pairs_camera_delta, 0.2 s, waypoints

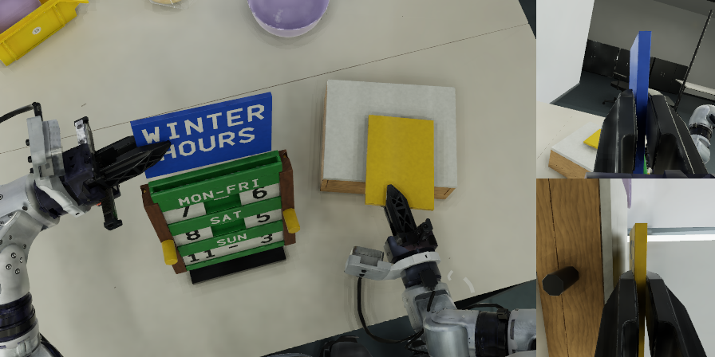R 170 22 891, -25 -89 38, 1 -39 -92, 6. L -110 -35 647, 90 -40 -16, 27 82 -51, 6. Camera 939, 0 -31 -95

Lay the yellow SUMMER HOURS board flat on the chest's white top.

R: position x=-2 y=+4 z=+11 rotation rx=+0.6 ry=+0.1 rz=-0.9 grip=-6 | L: position x=+0 y=+0 z=+1 rotation rx=+0.0 ry=+0.2 rz=+0.0 grip=-6
